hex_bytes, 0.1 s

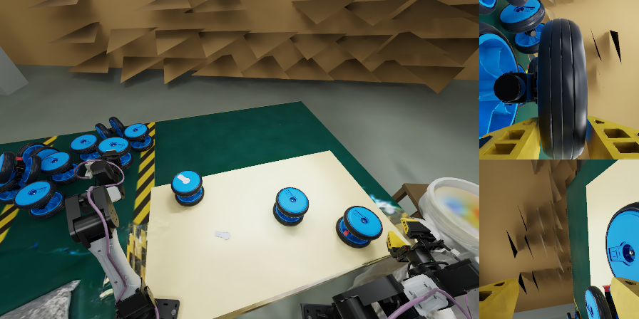R 534 618 280, 0 15 99, -3 99 -15, 72. L -567 661 635, -36 4 93, 13 -99 10, 33. Camera 842, 1 73 68, 100 -2 0

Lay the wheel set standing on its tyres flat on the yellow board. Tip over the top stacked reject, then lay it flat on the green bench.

8008008008008008003D98186FE83B80C82E7C1FFF
